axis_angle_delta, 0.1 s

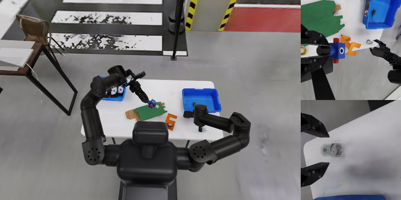R 339 -410 73, -5 -27 -96, 97 -26 3, 65. L 461 39 261, -45 -62 -64, -87 16 46, 25. Camera -150 -28 1323, 50 3 -86, 5 -100 -1

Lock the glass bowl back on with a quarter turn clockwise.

right position: 0.1 -0.6 -0.4; rotation: -0.77 0.50 -0.40 1.2; gripper: 6.6
left position: 0.0 0.0 0.0; gripper: 0.0
